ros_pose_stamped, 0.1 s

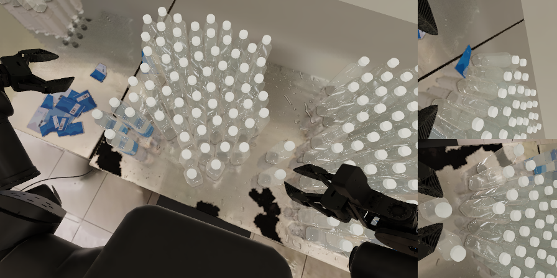R 296 -179 238, 20 59 -79, 95 -32 1, 40. L 379 543 231, 70 -42 -58, -49 -87 4, 95. Camera 162 7 864, 24 9 -97, 36 -93 0
right_pose: {position: {x: 0.2964, y: -0.1787, z: 0.2381}, orientation: {x: -0.766, y: -0.552, z: -0.268, w: 0.189}}
right_gripper: {position: 0.0399}
left_pose: {position: {x: 0.3795, y: 0.5428, z: 0.2310}, orientation: {x: 0.862, y: -0.217, z: 0.440, w: 0.132}}
left_gripper: {position: 0.0946}

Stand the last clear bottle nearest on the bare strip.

right_pose: {position: {x: 0.2950, y: -0.1832, z: 0.2447}, orientation: {x: -0.768, y: -0.551, z: -0.266, w: 0.189}}
right_gripper: {position: 0.0404}
